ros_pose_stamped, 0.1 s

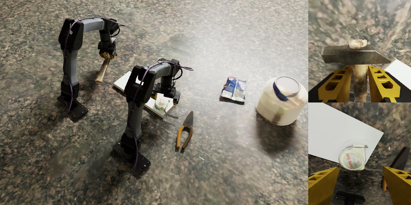R 327 -156 81, 0 0 -100, 42 -91 0, 92. L 348 315 89, 0 0 -100, 54 -84 0, 31. Camera -401 -739 1172, 48 43 -77, 68 -74 0
right_pose: {position: {x: 0.3269, y: -0.1556, z: 0.0808}, orientation: {x: -0.976, y: -0.217, z: -0.001, w: 0.001}}
right_gripper: {position: 0.0915}
left_pose: {position: {x: 0.3476, y: 0.3147, z: 0.0888}, orientation: {x: -0.960, y: -0.281, z: -0.001, w: 0.002}}
left_gripper: {position: 0.0314}

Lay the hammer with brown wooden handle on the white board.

right_pose: {position: {x: 0.3232, y: -0.2385, z: 0.0897}, orientation: {x: -0.977, y: -0.214, z: -0.001, w: -0.001}}
right_gripper: {position: 0.0930}
left_pose: {position: {x: 0.3265, y: 0.2367, z: 0.1056}, orientation: {x: -0.886, y: -0.464, z: 0.004, w: -0.003}}
left_gripper: {position: 0.0000}
